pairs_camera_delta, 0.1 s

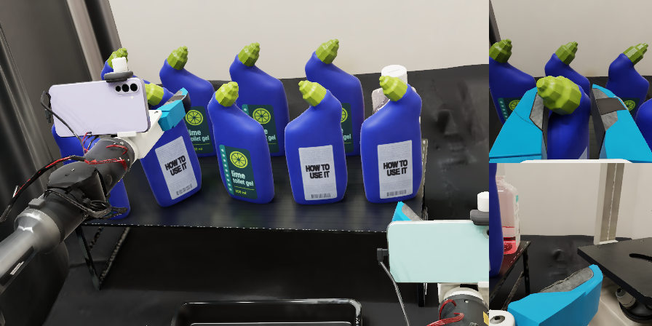R 300 61 969, 25 -59 77, 96 5 -28, 141. L -127 -111 1139, 28 -48 83, 95 0 -32, 50. Camera 883, -16 -81 -57

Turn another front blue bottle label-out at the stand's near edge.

R: grip=+1 | L: position x=-36 y=-18 z=-17 rotation rx=-0.1 ry=-16.2 rz=-9.0 grip=-41
